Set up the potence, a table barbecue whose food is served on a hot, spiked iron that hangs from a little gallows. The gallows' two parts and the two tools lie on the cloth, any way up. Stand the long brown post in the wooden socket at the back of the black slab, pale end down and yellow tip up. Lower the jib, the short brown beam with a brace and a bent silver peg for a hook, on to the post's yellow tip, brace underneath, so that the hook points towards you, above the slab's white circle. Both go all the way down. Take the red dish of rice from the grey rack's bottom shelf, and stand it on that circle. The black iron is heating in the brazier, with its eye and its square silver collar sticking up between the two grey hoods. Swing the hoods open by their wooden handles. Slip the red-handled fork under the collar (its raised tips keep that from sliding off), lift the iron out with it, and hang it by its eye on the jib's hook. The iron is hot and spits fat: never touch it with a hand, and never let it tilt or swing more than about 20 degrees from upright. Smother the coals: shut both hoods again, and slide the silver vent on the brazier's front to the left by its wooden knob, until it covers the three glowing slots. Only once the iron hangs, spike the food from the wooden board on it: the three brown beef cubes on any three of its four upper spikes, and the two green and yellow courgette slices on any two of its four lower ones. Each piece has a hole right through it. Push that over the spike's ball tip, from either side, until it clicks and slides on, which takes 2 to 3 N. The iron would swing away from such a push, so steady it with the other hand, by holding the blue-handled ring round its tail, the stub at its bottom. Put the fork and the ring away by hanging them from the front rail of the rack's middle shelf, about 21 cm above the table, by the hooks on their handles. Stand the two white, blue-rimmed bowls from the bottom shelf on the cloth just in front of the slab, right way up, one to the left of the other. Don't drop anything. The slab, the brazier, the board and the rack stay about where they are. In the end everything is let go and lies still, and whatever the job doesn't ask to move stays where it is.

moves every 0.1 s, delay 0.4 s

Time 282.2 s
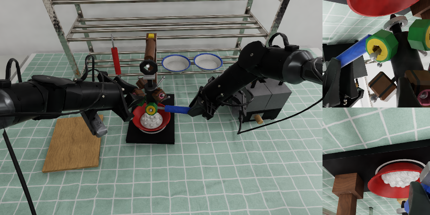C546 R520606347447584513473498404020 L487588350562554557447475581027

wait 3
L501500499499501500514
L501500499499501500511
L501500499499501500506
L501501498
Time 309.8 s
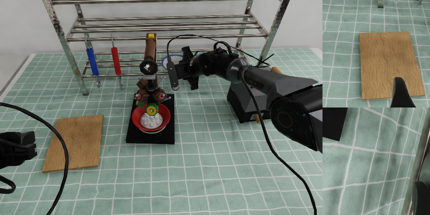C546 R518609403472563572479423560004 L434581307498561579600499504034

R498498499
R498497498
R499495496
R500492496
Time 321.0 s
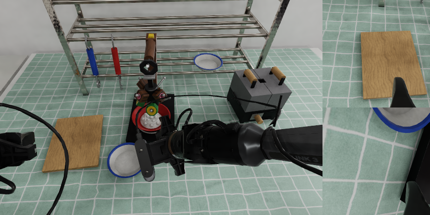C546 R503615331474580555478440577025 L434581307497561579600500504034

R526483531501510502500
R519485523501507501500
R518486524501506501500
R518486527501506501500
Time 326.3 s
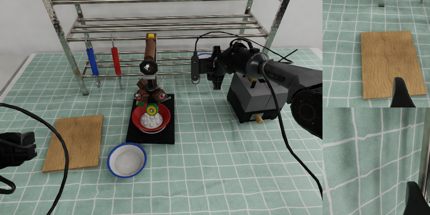C546 R546610403499570571501429570025 L434581307497561579600500504034

R499498502501500500488
hold
hold
hold
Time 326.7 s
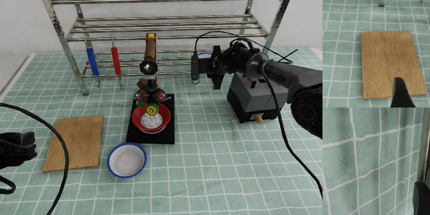C546 R546610403498569573501427569004 L434581307497561579600500504034

R499498498
R498496497
R496494491500499500497
R494491486
R491490474500498500497
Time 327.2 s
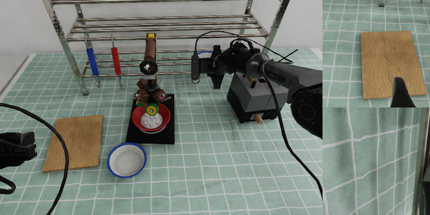C546 R546610403498569572502428569004 L434581307497561579600500504034

R485489467500497500497
R482491461500496500497
R482492459501495500497
R485493466501496500497
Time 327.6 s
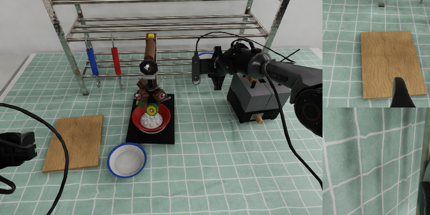C546 R546610399499570571501429570004 L434581307497561579600500504034

R486495466501496501497
R485496463501496501497
R486497463501496501497
R485498462500496501497
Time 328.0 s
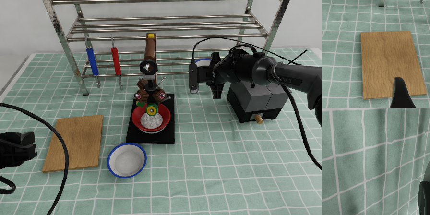C546 R541608386497571570498430571004 L434581307497561579600500504034

R485498461500496501497
R486499463500496500497
R485500462500496500497
R485501460500496500497
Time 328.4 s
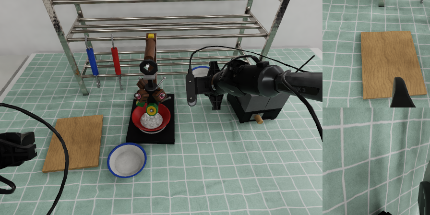C546 R537609374495572569496430572004 L434581307497561579600500504034

R486502462500496501497
R486503462500496500497
R486503461500497500497
R487504463500497500497
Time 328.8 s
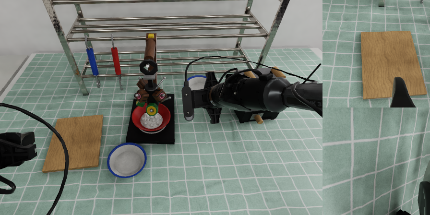C546 R533609362492573568493431572004 L434581307497561579600500504034

R487505462500497500497
R488506462
R489506465500498499497
R489507464500498499497
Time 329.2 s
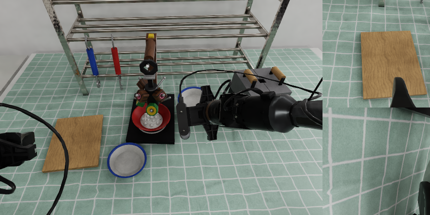C546 R527611349489573567490432572004 L434581307497561579600500504034

R488508463499497499497
R489508466
R488510466500497499497
R487511466500496499497
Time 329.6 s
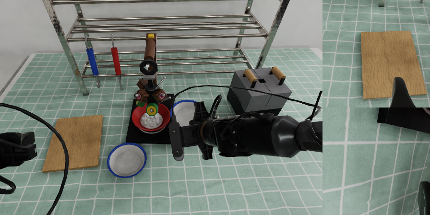C546 R522613337486574566488432573004 L434581307497561579600500504034

R488511468500496498497
R490510472499495498497
R493510478499496498497
R496510482499496498497
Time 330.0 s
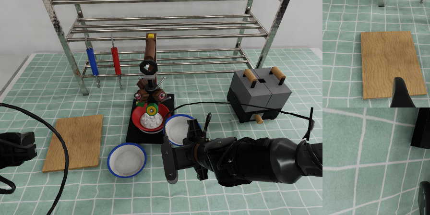C546 R516617325483575564484434573004 L434581307497561579600500504034

R497510485500496498497
R498510488500497498497
R498509489500497498497
R500507493
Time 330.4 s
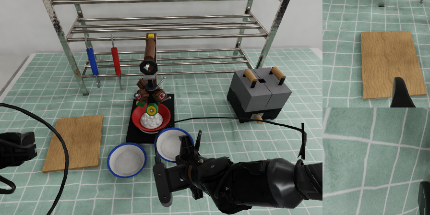C546 R512619317479575562481434573004 L434581307497561579600500504034

R500506493499498498497
R500507493499498498497
R499508491499497498497
R499509491499497497497
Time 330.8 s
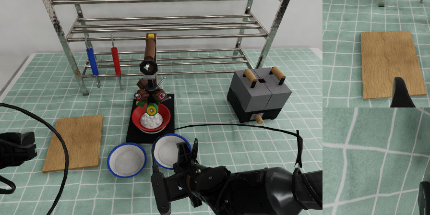C546 R511621314477576562479435573004 L434581307497561579600500504034

R500507493499497498497
R502505496
R503504497
R503504498
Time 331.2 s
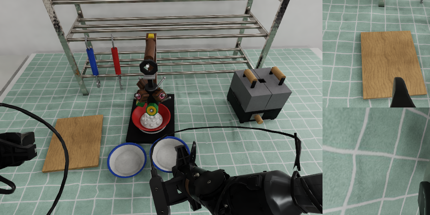C546 R510622312476576560477435573004 L434581307497561579600500504034

R503503499
R503503499
R502502499
R501502499
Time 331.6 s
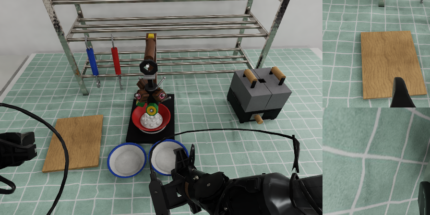C546 R509623312476577559476436573004 L434581307497561579600500504034

hold
hold
R501502501
R501503502
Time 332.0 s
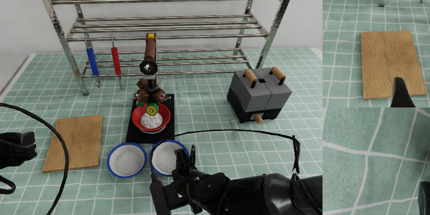C546 R510623311476577559475436573004 L434581307497561579600500504034

R501506502499501500497
R501508501498500499497
R501510500
R501509501498500500497
R501507502
R501505502
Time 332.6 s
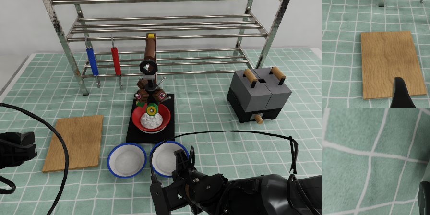C546 R510625311476577559474437573004 L434581307497561579600500504034

R501502502
R501501502
R501500502
R501500502
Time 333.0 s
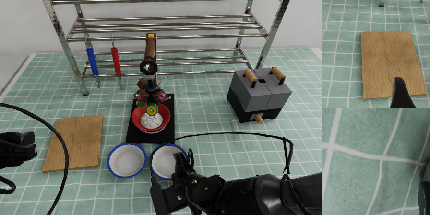C546 R510627311476578557473438574004 L434581307497561579600500504034

R501501502500501500514
R501500502500501500511
R500500501500501500508
hold
hold
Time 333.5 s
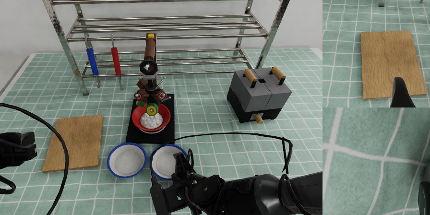C546 R510627311476578557474438574006 L434581307497561579600500504034

hold
R500495497
R501491494
R507481492501501501512
R512471492502503502512
R525465505503508504521
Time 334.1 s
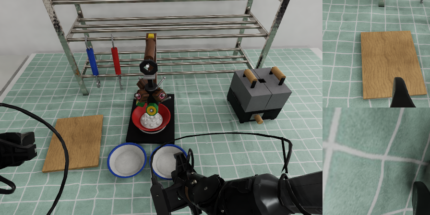C546 R510628311477579557474438574014 L434581307497561579600500504034

R535464517504513506515
R543464530506517507518
R547463536507519508511
R548462539508519509506
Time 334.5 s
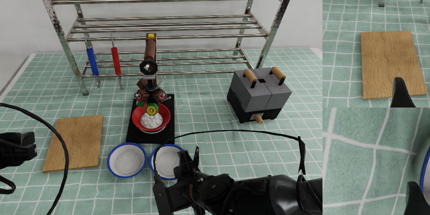C546 R513620310477577559478437574032 L434581307497561579600500504034

R548462539508519510500
R547464537507519509500
R544464535507518509500
R532470527506513507500
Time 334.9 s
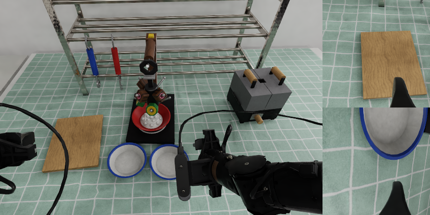C546 R527608321483571568500431572049 L434581307497561579600500504034

R522476520505509506500
R511485510503504504500
R504490504502501503500
R498493501
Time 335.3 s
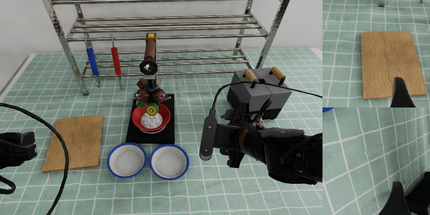C546 R543598333493565576521427565049 L434581307497561579600500504034

R497494501
R497494500
R497494500
R498495500
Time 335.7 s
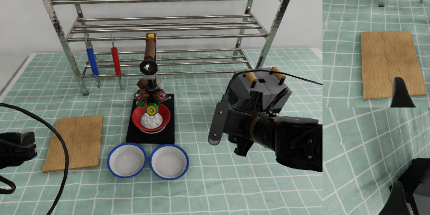C546 R546596335496564577525426562049 L434581307497561579600500504034

R498497500
hold
hold
hold
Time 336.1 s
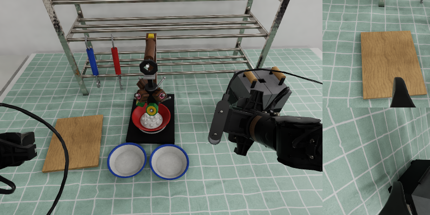C546 R546595335494563578526426562049 L434581307497561579600500504034

hold
hold
hold
hold
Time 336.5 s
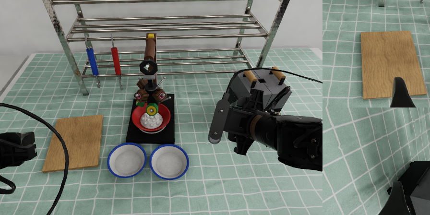C546 R546595335494563578526426562049 L434581307497561579600500504034

hold
hold
hold
hold
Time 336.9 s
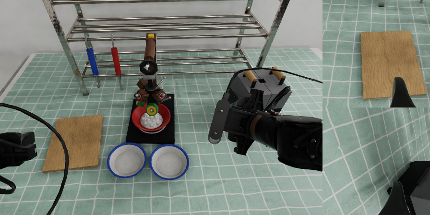C546 R546595335494563578526426562049 L434581307497561579600500504034

hold
hold
hold
hold
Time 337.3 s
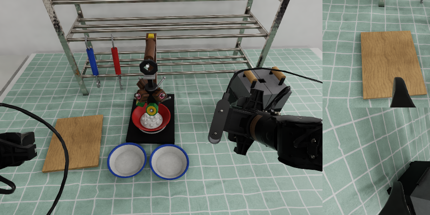C546 R546595335494563578526426562049 L434581307497561579600500504034

done
